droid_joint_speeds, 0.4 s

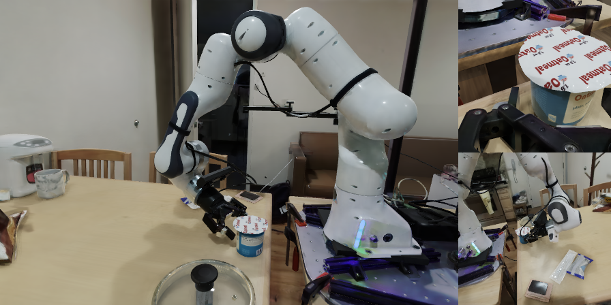R joints -2 43 -9 -117 20 93 3, 294 11 46, -81 43 -41, 47 88 -1, 88. Camera 252 618 420, 14 -96 -23, -99 -15 2

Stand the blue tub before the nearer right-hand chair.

[0.02, -0.01, 0.01, -0.09, 0.02, 0.07, 0.01, 0.00]
